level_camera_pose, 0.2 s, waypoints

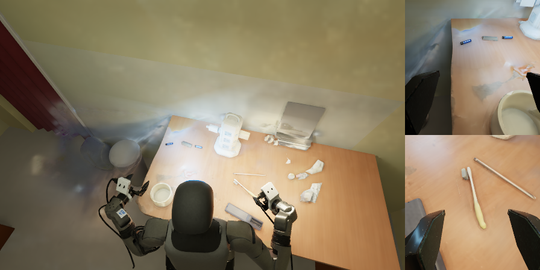R 250 941 315, -41 64 64, 82 -4 57, 59. L -283 907 371, 40 29 87, 91 -6 -40, 82. Camera 1074, 0 83 56, 100 0 0
R563735329459564564582496557059 L429727343540529587591494460082

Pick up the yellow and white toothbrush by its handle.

R563738331460572557579496561054
